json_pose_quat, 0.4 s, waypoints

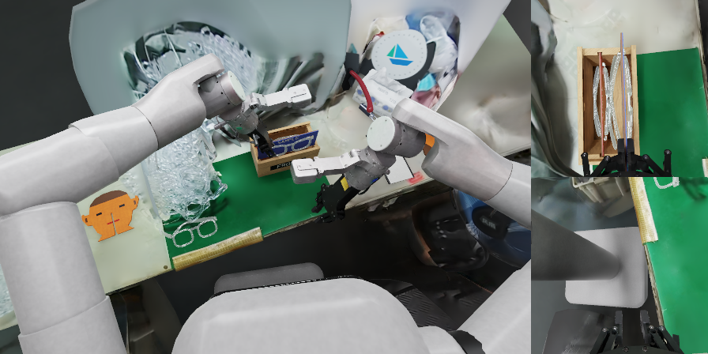R 272 -131 178, -25 45 -86, 96 4 -26, 21. L 481 -46 163, 5 -40 -91, -99 -13 0, 3. Camera 119 20 844, 37 -5 -93, -15 -99 0
{"right": {"position": [0.272, -0.131, 0.178], "rotation": [0.258, -0.691, -0.672, -0.071], "gripper": 0.021}, "left": {"position": [0.481, -0.046, 0.163], "rotation": [0.137, 0.737, -0.644, 0.155], "gripper": 0.003}}

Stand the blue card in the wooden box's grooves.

{"right": {"gripper": 0.022}, "left": {"position": [0.481, -0.046, 0.157], "rotation": [0.136, 0.737, -0.644, 0.154], "gripper": 0.000}}
